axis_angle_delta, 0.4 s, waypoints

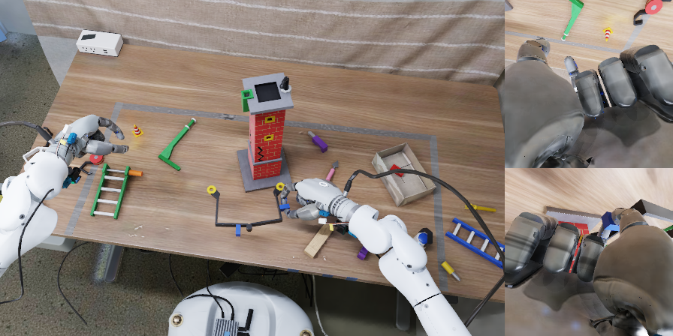R 469 -96 103, -12 50 -86, -97 -23 0, 9, tips -43 -153 230, -43 -169 230, -20 -142 135, 1 -143 131, 21 -149 124. L 530 313 250, 16 -44 -88, 79 59 -15, 27, tips -64 148 218, -65 183 219, -32 149 122, -11 151 120, 9 156 112. Camera 32 -62 1116, 47 6 -88, 12 -99 0

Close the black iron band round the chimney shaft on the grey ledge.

right position: 2.4 -4.8 3.1; rotation: -0.07 -0.32 0.95 2.6; gripper: 0.0; index: 0.0 0.0 0.0
left position: 1.2 -4.0 -1.5; rotation: -0.82 0.08 0.56 10.9; gripper: 2.0; thumb: 0.1 0.3 -0.1; index: 0.1 -0.4 -0.1
